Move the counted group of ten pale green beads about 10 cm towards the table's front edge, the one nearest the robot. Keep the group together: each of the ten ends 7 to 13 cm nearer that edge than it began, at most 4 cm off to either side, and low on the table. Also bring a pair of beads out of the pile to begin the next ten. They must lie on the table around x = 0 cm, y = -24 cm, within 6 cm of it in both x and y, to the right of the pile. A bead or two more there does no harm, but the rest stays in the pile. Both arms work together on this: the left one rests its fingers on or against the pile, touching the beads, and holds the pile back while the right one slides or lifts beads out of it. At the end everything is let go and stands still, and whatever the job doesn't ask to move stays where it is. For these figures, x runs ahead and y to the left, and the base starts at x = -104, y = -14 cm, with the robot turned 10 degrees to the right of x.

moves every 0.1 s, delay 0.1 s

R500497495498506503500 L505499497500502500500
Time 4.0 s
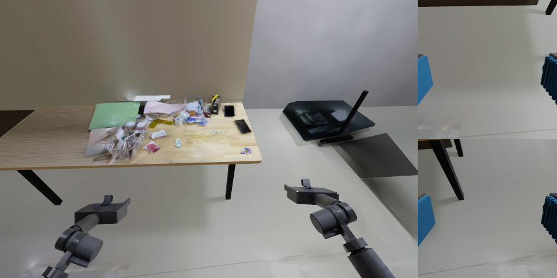C542 R598677362503569572600501495074e599634244 L404687353497567574600501503074e402637230 E500541

R500496488496511507500 L510499492499504500500
R498492480494518511500e489501501 L522496484499509501500
R498489474492525515500e483500504 L532492477499512501500
R497487473492526516500 L540491472498515500500
R497487473492526516500 L543489470498517500500
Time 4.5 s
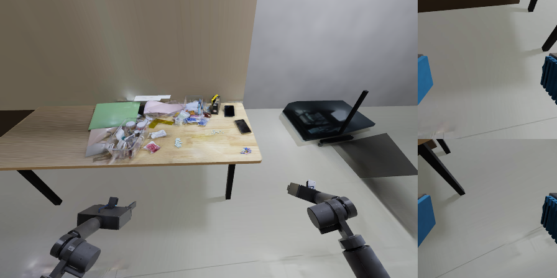C542 R597671352511579561589520458074e592634247 L418681345511567574599500486074e398636226 E500541

R497487473491526516500 L544489468499518501500
R497487474491527516500 L545489468499518501500
R497487474491527516500e491494518 L545489469498517501500
R496487473491526516500e497494518 L544489469498517501500
R498487473492526515500 L544488469499517501500
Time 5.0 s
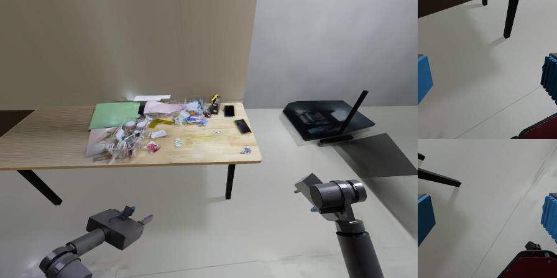C542 R596664338511591540548530418074e582631255 L442674329533568566589501454074e389634224 E500541

R497487474492526516500 L545488469499518500500
R497488476492523515500 L545488469499518500500e468491527
R497489479493521513500e503494514 L544488470499517501500
R498493486495515509500e510498508 L543488470500518502500
R500496491497508505500 L543487471500519502500
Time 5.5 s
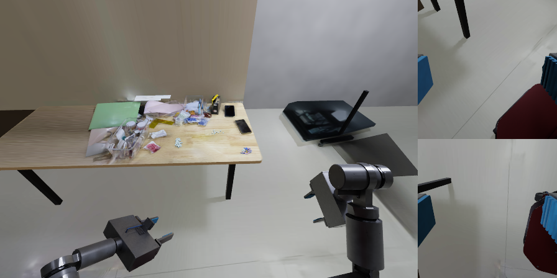C542 R594658327501596526506526404074e580628262 L465667314551569552572499431074e379630234 E500541

R499499495499504502500 L542487471500518502500
R500501498 L542487472499517501500
Re513497493 L539487474499515500500
Re516498495 L534489478499513500500
L526491482499510500500e531511494
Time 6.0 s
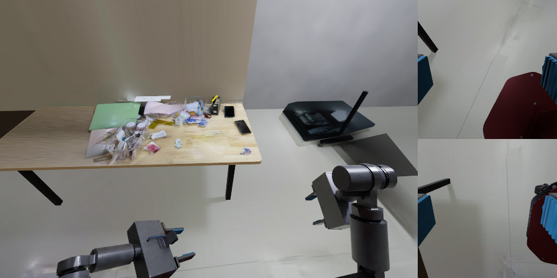C542 R594659325500597525500525403074e583629262 L488662299564570532545500411074e383630249 E500541

L521493486500508500500e527511493
L514496490499504500500
L508497494499503500500
Re512501499 L503499497
Re511500499 Le509504491
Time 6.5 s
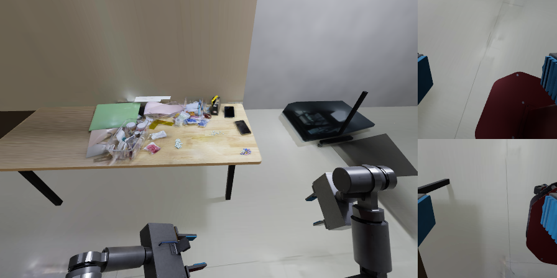C542 R594659325500597525500525403074e584629261 L495660295567570526537499407074e392633248 E500541

Le509504490
hold
hold
hold
hold
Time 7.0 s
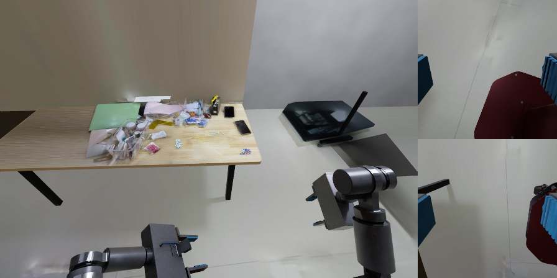C542 R594659325500597525500525403074e586629261 L495660294567570526536499407074e393634246 E500541

B505502500
B509504500
B514505500
B516507500
B517507500
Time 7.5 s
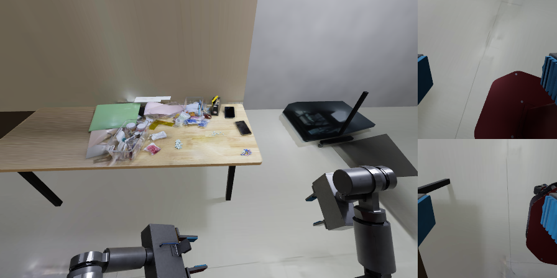C542 R594659325500597525500525403074e587629261 L495660294567570525536499407074e393634246 E500541

B517507500
B517507500
B517507500
B517507500
B517508500
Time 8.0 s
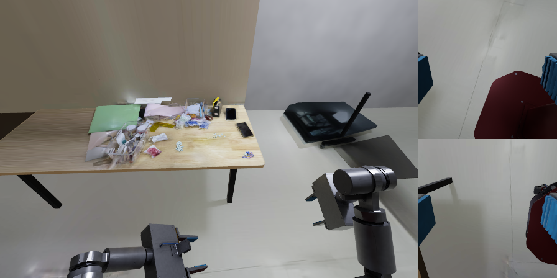C542 R594659325500597525500525403074e587629261 L495660294567570525536499407074e393634246 E500541

B516508500
B516508500
B516507500
B517507500
B517507500
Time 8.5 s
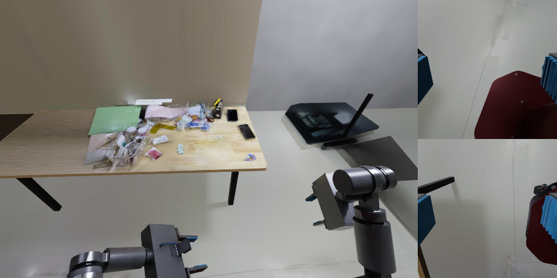C542 R594659325500597525500525403074e587629261 L495660294567570525536499407074e393634246 E500541

B517507500
B517507500
B517507500
B517507500
B517508500
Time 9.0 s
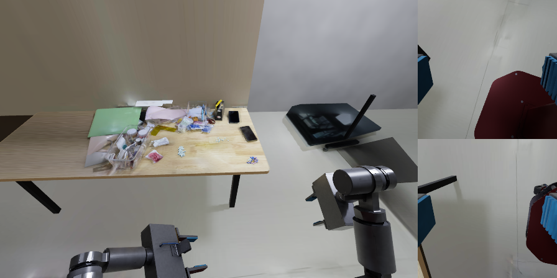C542 R594659325500597525500525403074e587629261 L495660294567570525536499407074e393634246 E500541

B516508500
B516508500
B516507500
B517507500
B517507500
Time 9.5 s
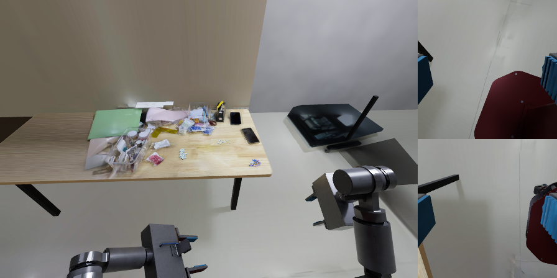C542 R594659325500597525500525403074e587629261 L495660294567570525536499407074e393634246 E500541

B517507500
B517507500
B517507500
B517508500
B517508500
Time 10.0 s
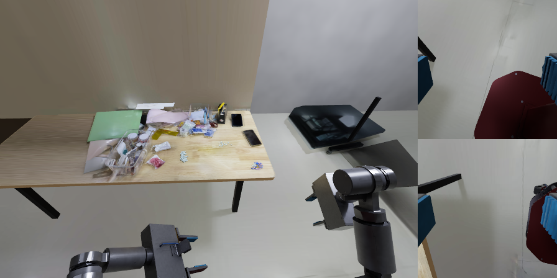C542 R594659325500597525500525403074e587629261 L495660294567570525536499407074e393634246 E500541

B516508500
B516507500
B516507500
B517507500
B517507500
